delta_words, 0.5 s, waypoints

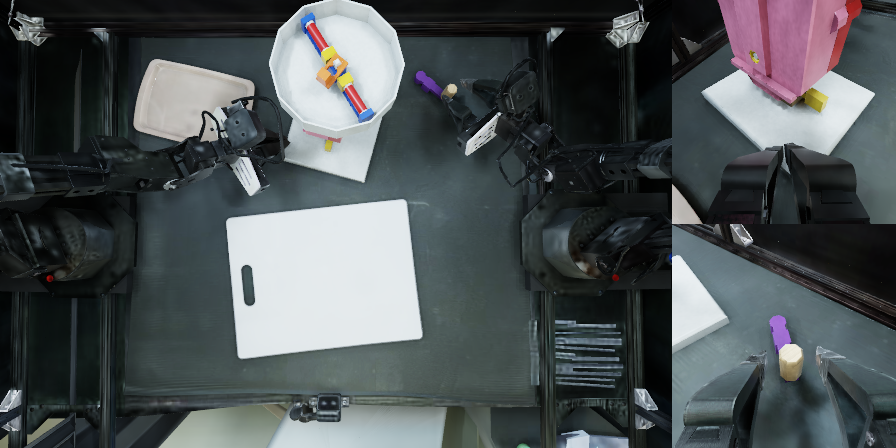R 228 638 264, -58 38 71, 78 1 63, 38. L -94 653 175, 73 58 37, 45 -1 -89, 0. Camera 701, 1 100 3, 100 -1 0

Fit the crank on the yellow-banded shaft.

R left 11 up 40 away 8 tipnear 12 ccw 2 tipright 12 open 1 L right 0 tipaway 0
